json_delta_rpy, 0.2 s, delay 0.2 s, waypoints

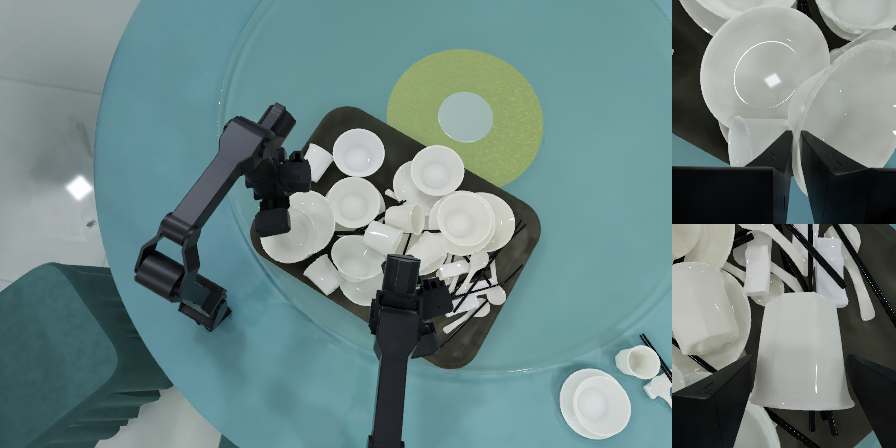R 321 -70 93, 45 -10 -89, -48 -86 -14, 55. L 253 248 130, -2 -34 -94, -61 -74 28, 3. Camera 131 -35 1147, 17 18 -97, 71 -70 -1

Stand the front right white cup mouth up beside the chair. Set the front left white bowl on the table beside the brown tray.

{"right": {"position": {"x": -105.7, "y": -31.5, "z": 5.7}, "rotation": {"roll": 12.5, "pitch": 28.2, "yaw": 15.6}, "grip": 0.52}, "left": {"position": {"x": -68.8, "y": 62.5, "z": 8.3}, "rotation": {"roll": 9.5, "pitch": -6.6, "yaw": -19.8}, "grip": 0.00}}
